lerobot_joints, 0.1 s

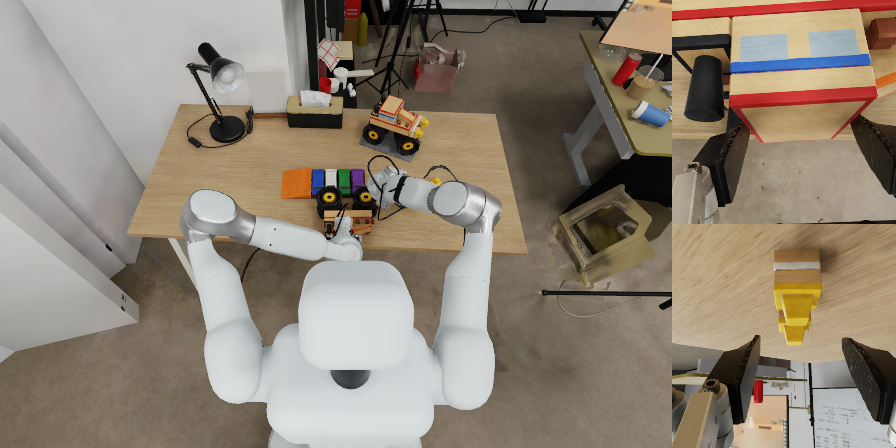R joints 46 80 -118 68 -2 -24 -58, 721 -274 70, 55 -57 -61, 72 69 1, 55. L joints -40 -70 89 -113 -144 -17 -68, 511 14 53, 61 0 -80, 2 -100 1, 63. Camera -171 20 1177, 55 2 -84, 2 -100 -1
{"right_j1.pos": 46.1, "right_j2.pos": 80.4, "right_j3.pos": -117.9, "right_j4.pos": 68.2, "right_j5.pos": -1.8, "right_j6.pos": -23.7, "right_j7.pos": -57.7, "right_grip.pos": 55, "left_j1.pos": -40.0, "left_j2.pos": -69.7, "left_j3.pos": 88.6, "left_j4.pos": -112.8, "left_j5.pos": -144.3, "left_j6.pos": -17.2, "left_j7.pos": -67.8, "left_grip.pos": 63}

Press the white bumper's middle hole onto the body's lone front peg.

{"right_j1.pos": 40.8, "right_j2.pos": 79.0, "right_j3.pos": -114.9, "right_j4.pos": 63.7, "right_j5.pos": -6.7, "right_j6.pos": -22.3, "right_j7.pos": -58.4, "right_grip.pos": 56, "left_j1.pos": -40.0, "left_j2.pos": -69.7, "left_j3.pos": 88.6, "left_j4.pos": -112.8, "left_j5.pos": -144.3, "left_j6.pos": -17.2, "left_j7.pos": -67.8, "left_grip.pos": 52}
